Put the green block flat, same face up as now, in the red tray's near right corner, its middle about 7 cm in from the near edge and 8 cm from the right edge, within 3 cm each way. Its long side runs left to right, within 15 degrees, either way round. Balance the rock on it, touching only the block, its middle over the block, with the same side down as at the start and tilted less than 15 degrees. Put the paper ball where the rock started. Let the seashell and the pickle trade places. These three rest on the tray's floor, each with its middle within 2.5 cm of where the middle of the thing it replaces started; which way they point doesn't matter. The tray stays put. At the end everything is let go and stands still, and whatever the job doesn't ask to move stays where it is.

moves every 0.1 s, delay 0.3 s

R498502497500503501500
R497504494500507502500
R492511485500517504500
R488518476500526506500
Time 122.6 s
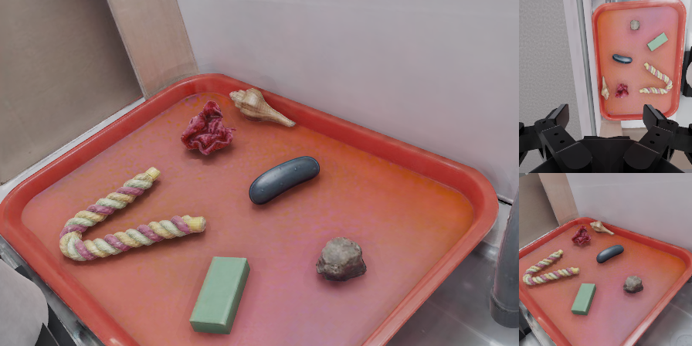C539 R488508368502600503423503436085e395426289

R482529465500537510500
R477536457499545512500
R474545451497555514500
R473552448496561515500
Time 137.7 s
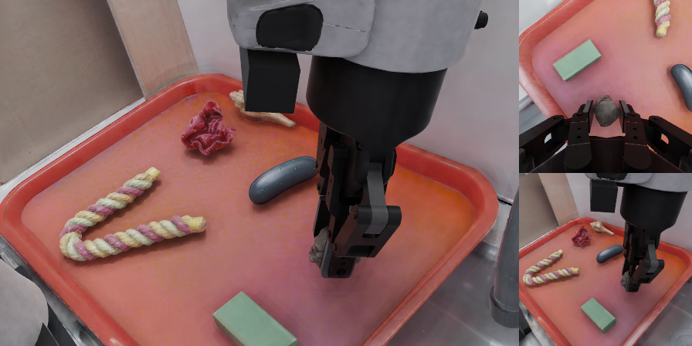C539 R494580324469595497493501600029e451422317

R468492475
R476497481
R486504488
R494510493
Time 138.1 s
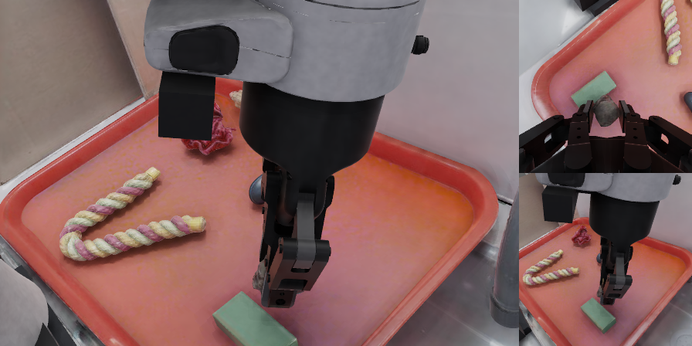C539 R484578316467595498496501600029e443420315

R499511496
R501511497
R502509497
R502506497
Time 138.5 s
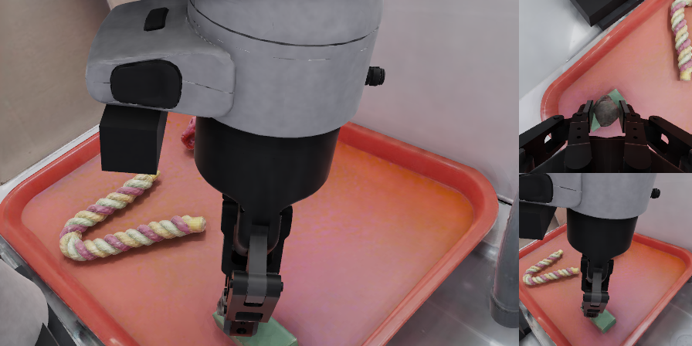C539 R479579313468595498497501600029e441419314

R503503497
R504501497
R505500497
R505500497
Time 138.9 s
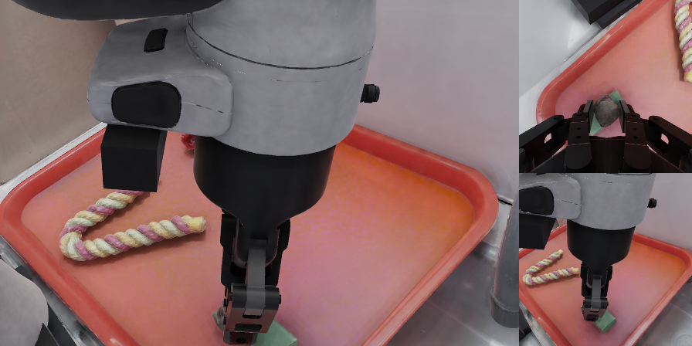C539 R478582313468595498497501600029e444420314

R504500497
R504501498
R502501500
hold
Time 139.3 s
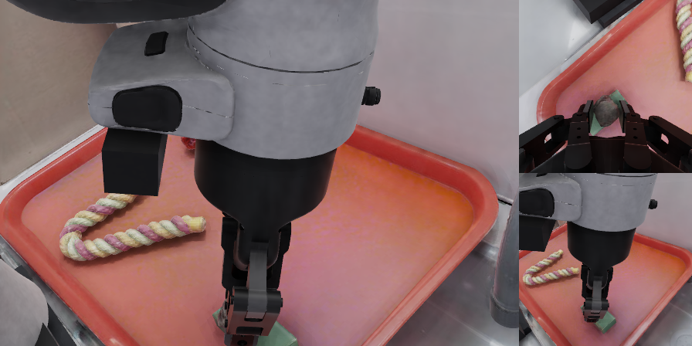C539 R478582313468595498497501600029e444420314

hold
R500500502
hold
hold
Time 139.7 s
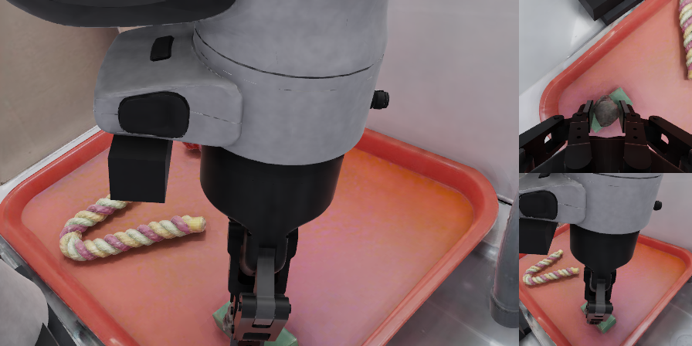C539 R479582312468595499496500600029e444420313

hold
hold
hold
R500500500500501500532
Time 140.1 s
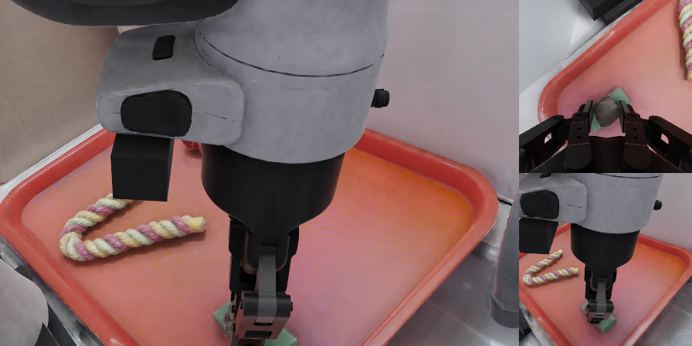C539 R479582312468595498495500600029e445420313

R500499500500501500532
R501495501500501500532
R503490501500501500525
R505482504500500500517
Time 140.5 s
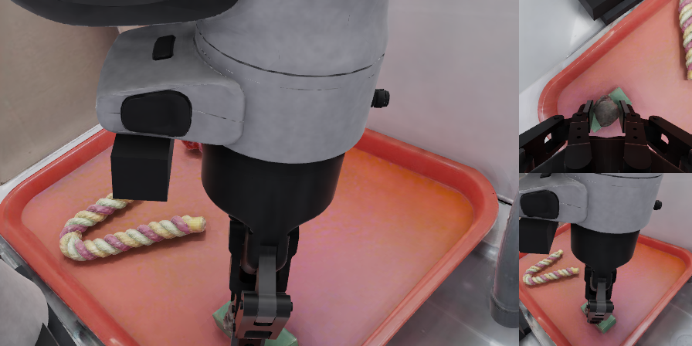C539 R479582312468595498495500600033e445420313

R506474506500500500508
R502472524501496498500
R498473540502492497500
R490477566504485495500
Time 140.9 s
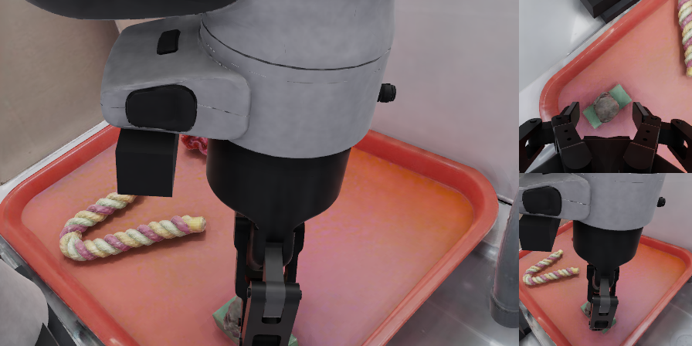C539 R480581313468595499496500600062e443420314

R481481584505480494500
R473486597506476491507
R469489601506474489507
R469493595507475486508
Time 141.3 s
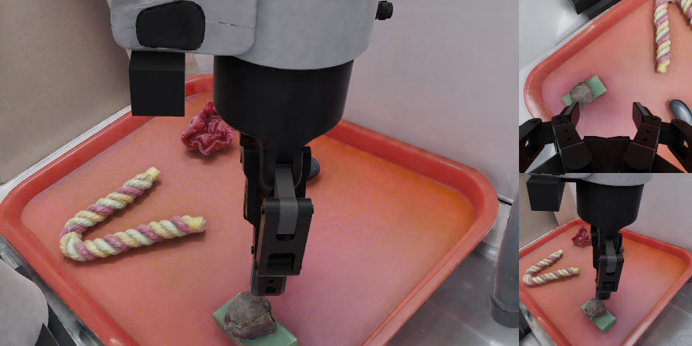C539 R483575325472596499488498599062e435418316

R470496587507477485500
R474499568506482487500
R478501552505486489500
R486505529503492493500
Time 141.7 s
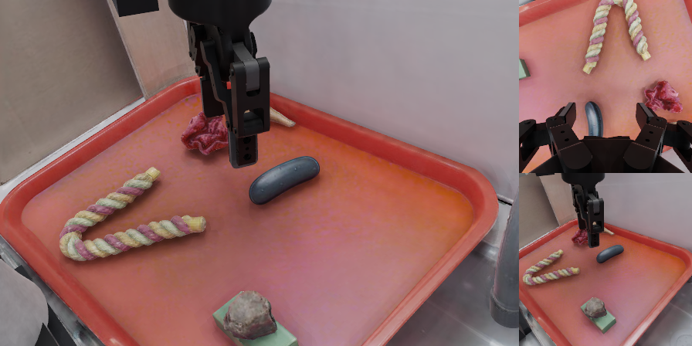C539 R475573356482598499463494593070e428418321

R492509513502497496500
R496510503
R498509499
R497507498
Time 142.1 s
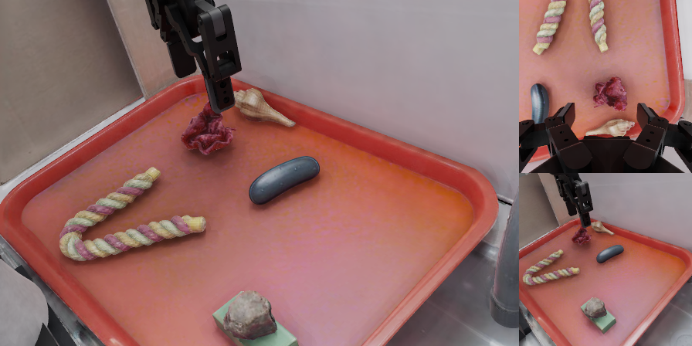C539 R469572372493600502448495585071e426418324

R498504499
R498502499
hold
hold
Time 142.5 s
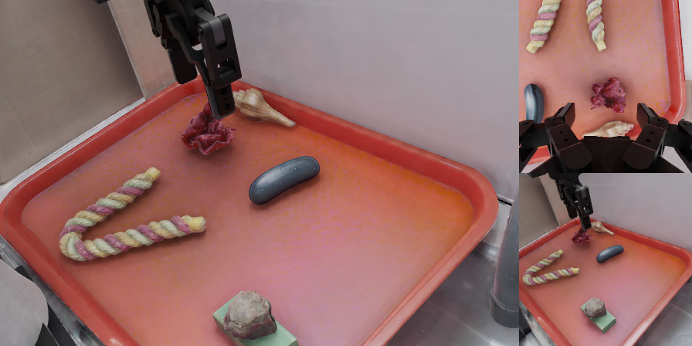C539 R469574372494600502448495585071e428418326

hold
R498501499
R499501498
hold
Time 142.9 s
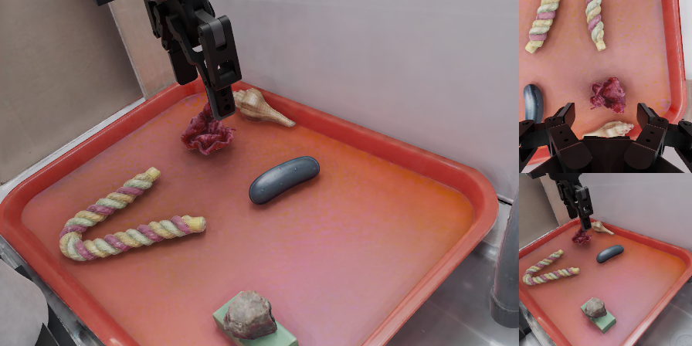C539 R469575373494600503448495585071e429419327

hold
hold
hold
hold
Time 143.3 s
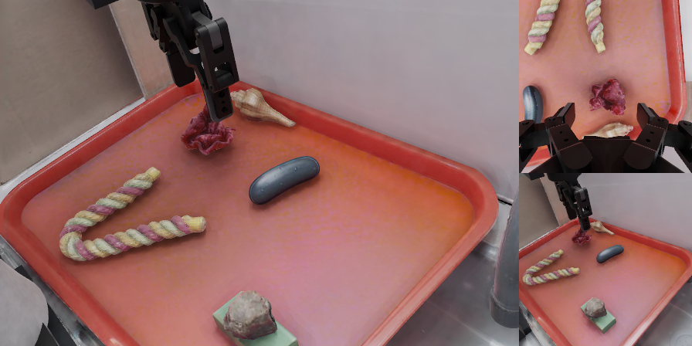C539 R469575372494600503448495585071e429419327

hold
R498501501
R497502501
R495507502
R493511502
R493518502
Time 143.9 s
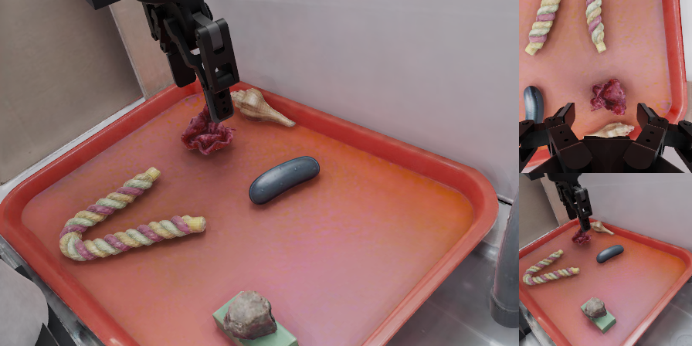C539 R469575372494600503448495585071e429419327

R494523502
R495525502
R496526502
R497522503
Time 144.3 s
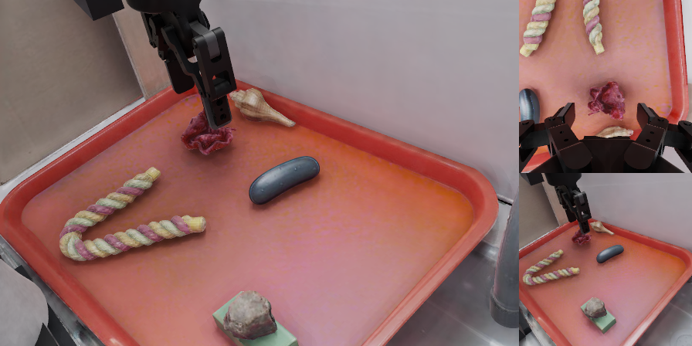C539 R468578372495600503448495585071e432419329

R498518505
R500511507
R502506507
R502503507
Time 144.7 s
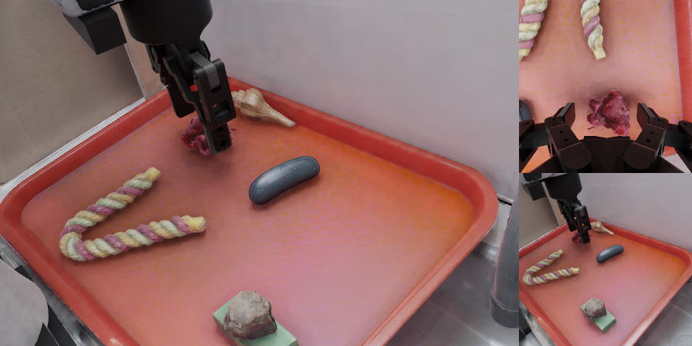C539 R466584371495600502449495586071e440422335

R502502506
R502501506500499500490
R502501505500499500490
R502501505500499500487
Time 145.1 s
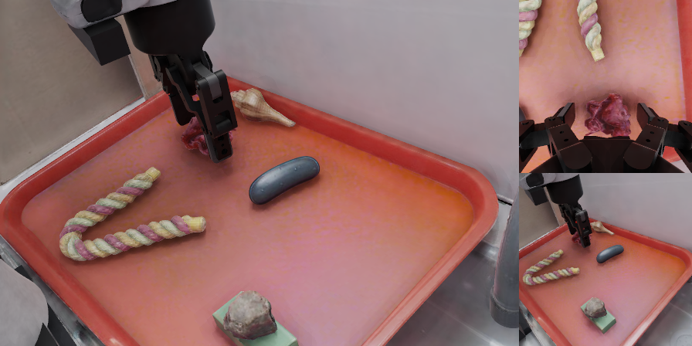C539 R466586372495600502449495586071e443423337

R501501503500500501495
R500501501500500501460
R500501500500500501460
R500501499500500501460
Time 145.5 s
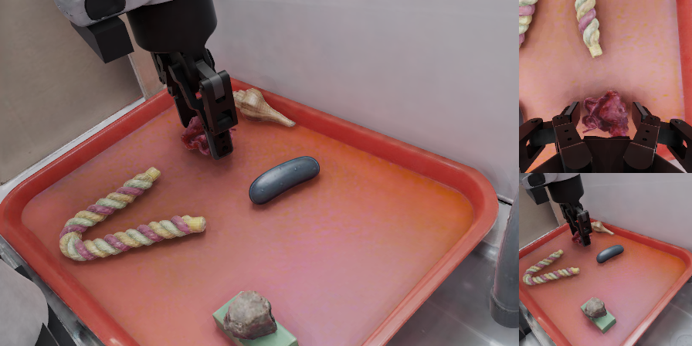C539 R466586373495600502448495585058e443424338

R500501499500500501460
R499501499500500501460
R499501499500500501460
R499494499500500501460
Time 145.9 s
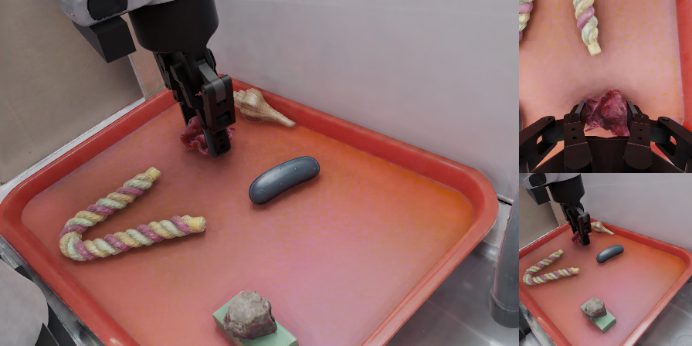C539 R466586373495600503448495586043e444424338

R499487499
R501476497
R502465495
R512464482499500502490
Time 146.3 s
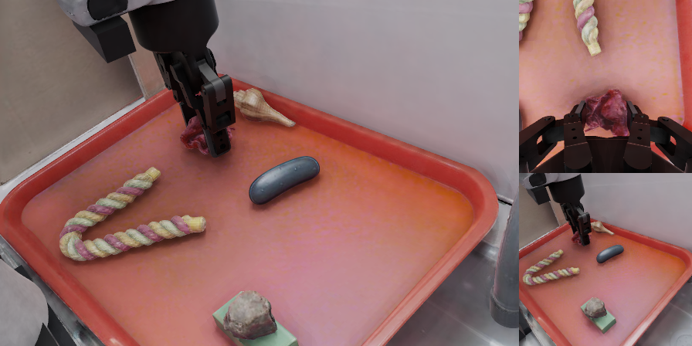C539 R466586373495600503448495586043e443423337

R521466468
R534475445499499502490
R542483427499499503490
R547491412499498503490
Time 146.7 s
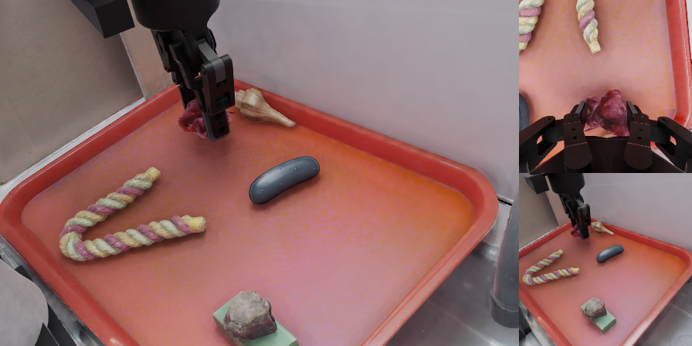C539 R468580373493600502449494586043e438421332

R548497406
R542502409500498500490
R537506416501498499490
R527512435
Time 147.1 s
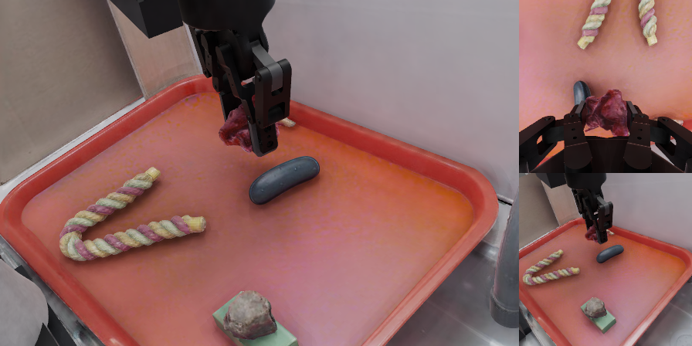C539 R482576354492600502450494586043e435419324

R522517451501497498490
R514521472500497499490
R507524487500497499490
R503521496
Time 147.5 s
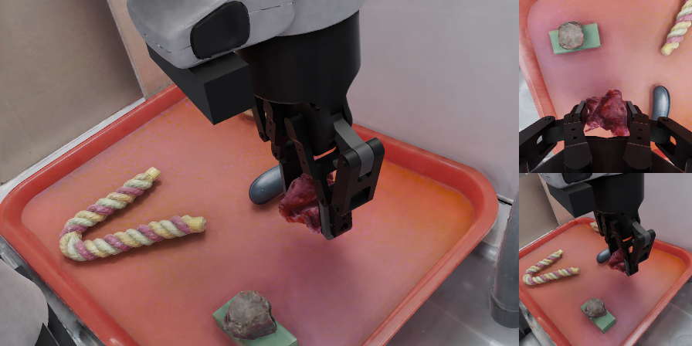C539 R494578330493600503451495587043e440419318

R501518500
R501511501
R502506501
R502502501
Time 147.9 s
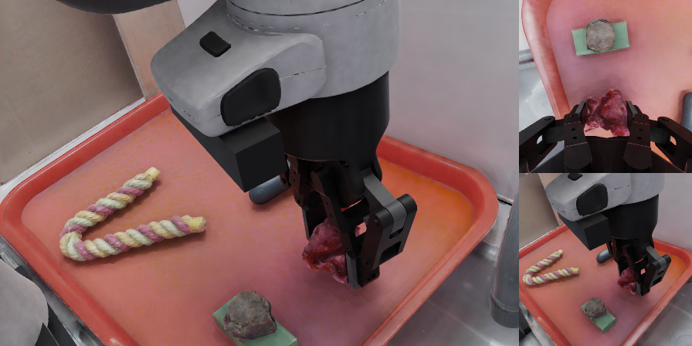C539 R496584324494600502450496586043e450422319

hold
hold
hold
hold
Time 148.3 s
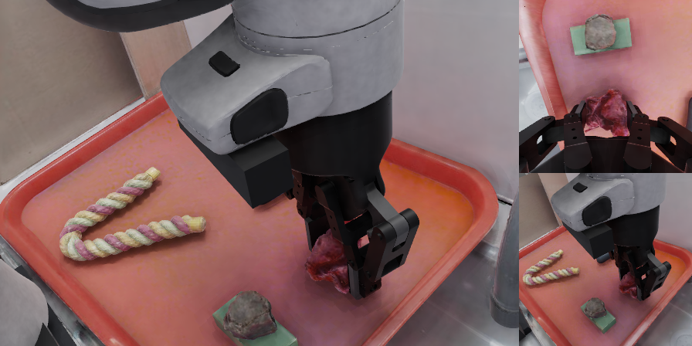C539 R496586324494600502449495586043e454423320

hold
hold
hold
R500499500500500500531
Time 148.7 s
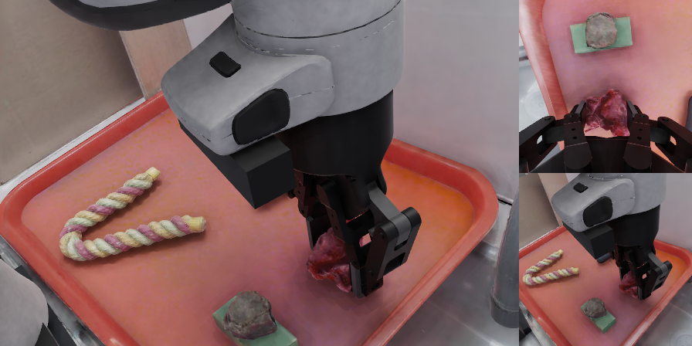C539 R497586325494600502449495586043e454423319

R500499500500500500531
R500493500500500500531
R500487499500500500524
R500476500500500500516
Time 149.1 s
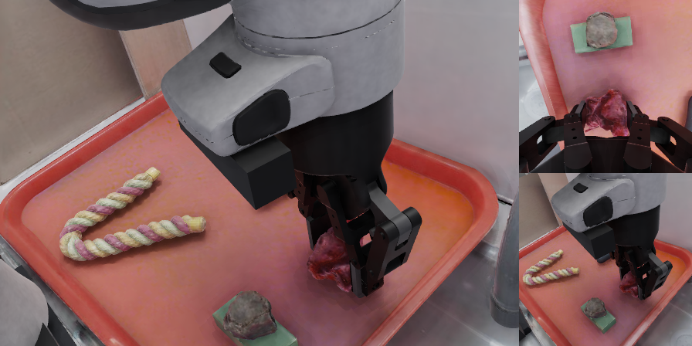C539 R497586325494600503448495585046e454423319

R499466501500500501508
R493463513499502501500
R486463524498503501500
R477472541497504500488
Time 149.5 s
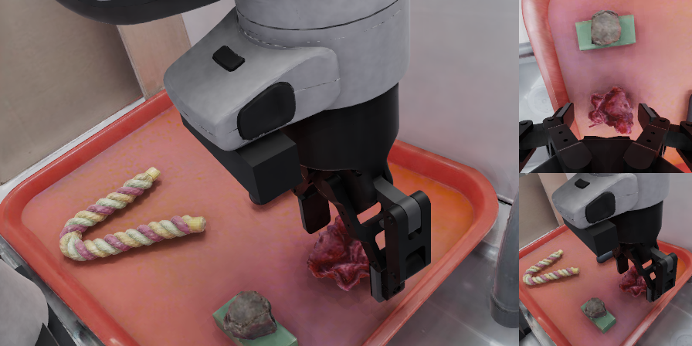C539 R498584324495600502448495585074e451422319

R469481553496504500488
R465492559496504501478
R464500558496504501487
R470505545496504501487
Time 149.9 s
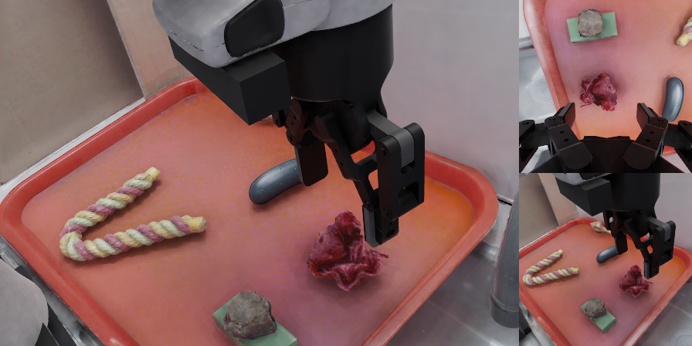C539 R498576331496600502449496586067e440419318

R476509534497504501494
R485510517497503501500
R491511507498503501500
R496510502
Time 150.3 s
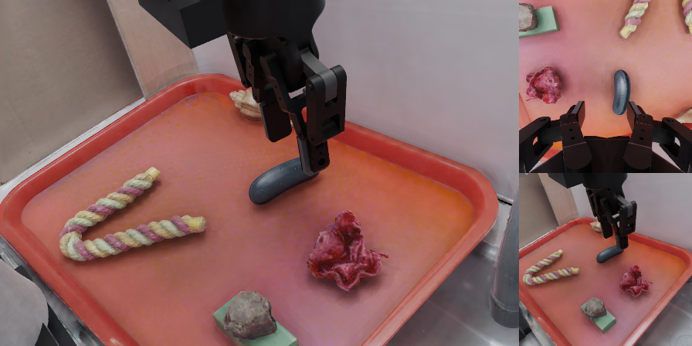C539 R490575349496600499451499587049e436419322

R498508501
R499506501
R499504500
R500503500
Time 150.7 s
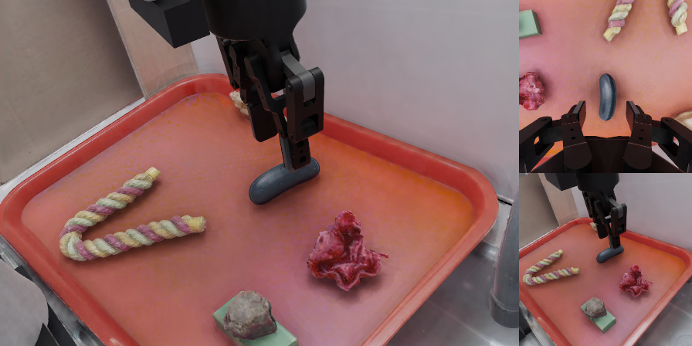C539 R487577352496600498452500588047e438419323

R500502500
hold
hold
hold
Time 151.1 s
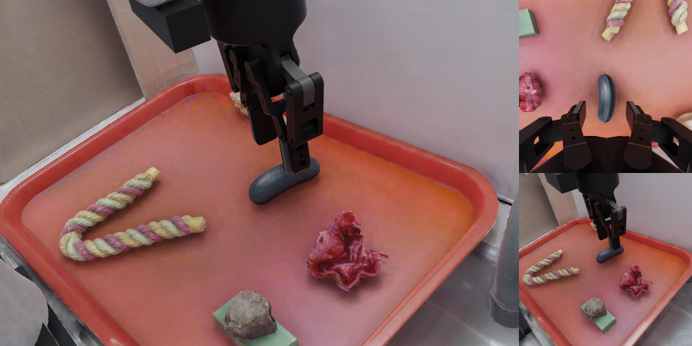C539 R487578352495600498453499588047e439420324

hold
hold
hold
hold
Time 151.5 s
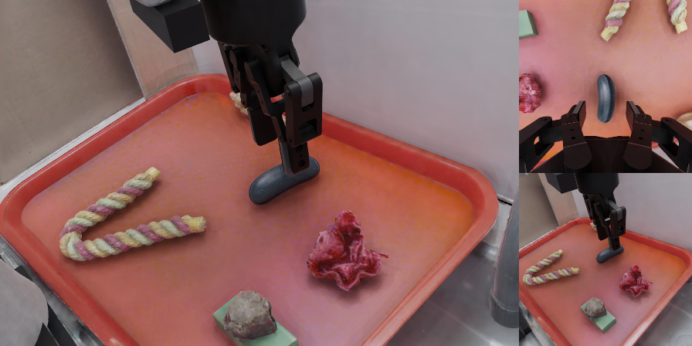C539 R487579352495600497454500589047e440420324

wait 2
R498503500
R498507500
R496514500500499500500
R494520500
R494521499
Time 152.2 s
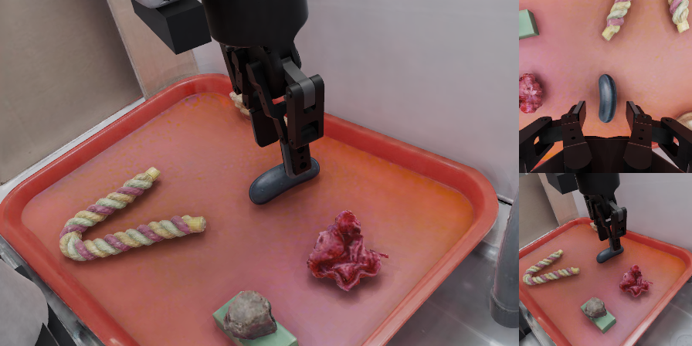C539 R487579352496600497454500589047e441420324

R494520499
R496514500
R498508501
R500504502500499500460
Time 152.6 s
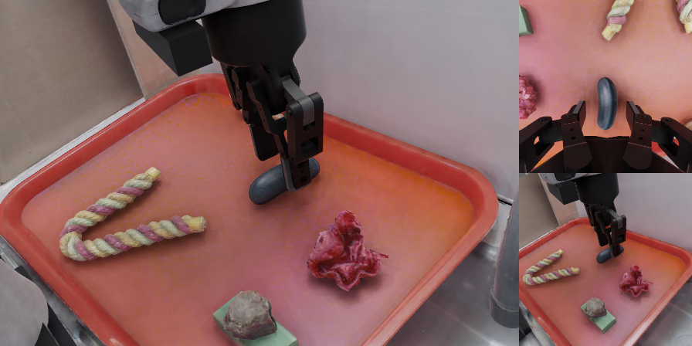C539 R486583351496600497453501588047e446422325

R501501502500499500460
R501500502500500500460
R501500502500500500464
R500500501500500500473
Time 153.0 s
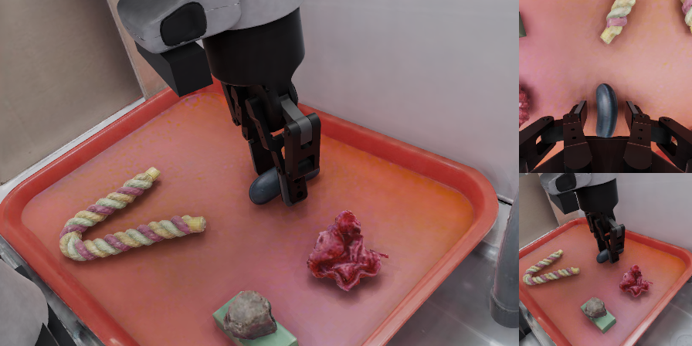C539 R485586351495600497453500588040e451423327

R500500501500500500476
R499500500500500500476
R499500500500500500476
hold
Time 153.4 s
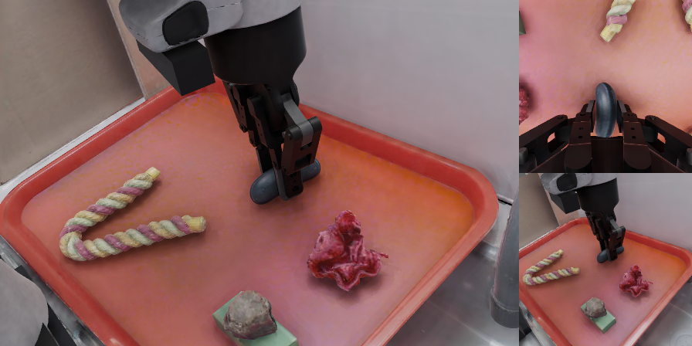C539 R485586352496600497452500588024e451423327

R500495500
R500490500
R499482500
R499474499500497500490
R495474499499487500490
R491476500499477500490
R483483504499462501490
R477488507499451501490
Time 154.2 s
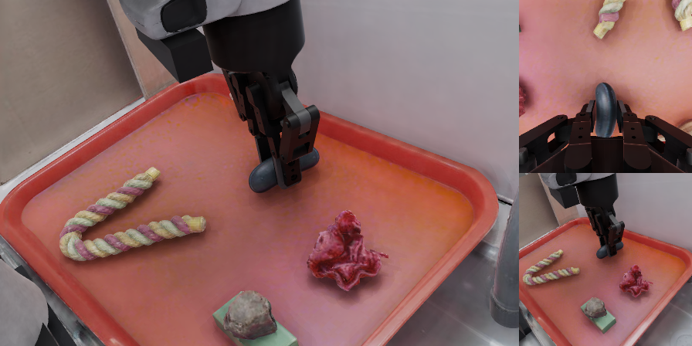C539 R485584354495600498452499588024e448422327

R471492513499439502490
R468494517499431503490
R468495518498427503490
R469496518498425503490
